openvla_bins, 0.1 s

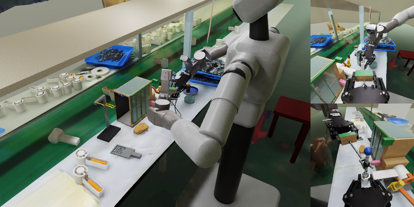R 104 -66 1370, -60 73 -31, -74 -38 55, 23. L 76 -65 1236, 23 -37 90, 97 12 -20, 50. Camera 825, -1 -83 -56

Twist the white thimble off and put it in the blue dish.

128 128 128 128 128 128 0 126 131 123 129 128 128 29
